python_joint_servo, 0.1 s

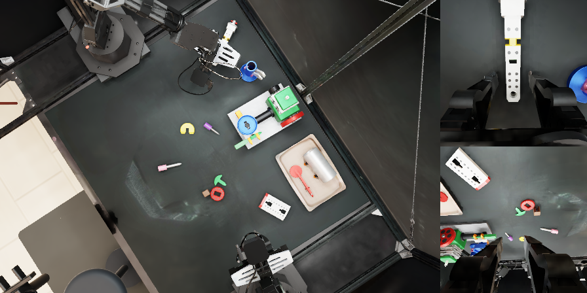R joints -5 -52 52 -6 55 6, 43 -246 195, 10 56 -82, -99 16 -1, 26. L joints 43 8 33 -164 -45 -86, 274 257 24, 15 9 -98, 51 -86 0, 42. Camera 92 -31 1059, 2 3 -100, 84 -55 0
right.servo_j([-0.082, -0.900, 0.911, -0.100, 0.963, 0.101])
right.gripper.move(0.026)
left.servo_j([0.757, 0.135, 0.584, -2.867, -0.792, -1.502])
left.gripper.move(0.042)

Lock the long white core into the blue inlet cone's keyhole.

left.servo_j([0.758, 0.149, 0.591, -2.856, -0.764, -1.523])
left.gripper.move(0.043)
